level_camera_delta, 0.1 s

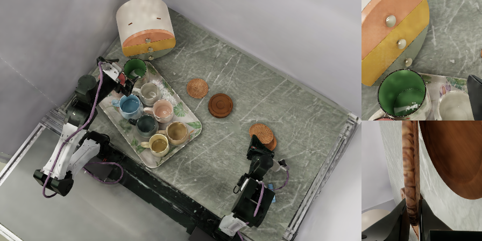R 326 1393 299, 34 42 84, -16 91 -39, 6. L -198 1108 497, 61 16 77, 76 13 -63, 92. Camera 1439, 0 96 26, 100 0 0

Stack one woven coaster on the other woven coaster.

R496463496501499500494 L500500500500500500500
